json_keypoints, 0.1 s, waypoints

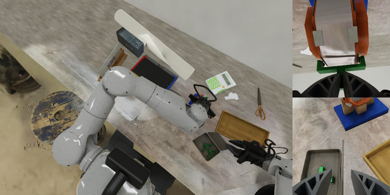R 404 -342 118, 11 72 -69, 91 -36 -22, 25. L 522 -121 165, 74 -9 -67, 16 99 3, 10. Camera 119 -26 954, 28 20 -94, 57 -82 0
{"right": {"points": [389.9, -428.6, 200.4, 383.1, -334.4, 123.0, 424.0, -350.5, 113.0]}, "left": {"points": [433.7, -109.5, 245.7, 524.5, -105.8, 165.9, 519.8, -135.4, 164.8]}}

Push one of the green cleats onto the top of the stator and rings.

{"right": {"points": [389.0, -428.0, 201.0, 383.0, -334.3, 122.9, 424.6, -350.7, 113.4]}, "left": {"points": [434.0, -107.6, 237.7, 523.8, -110.8, 157.5, 520.5, -130.5, 157.1]}}
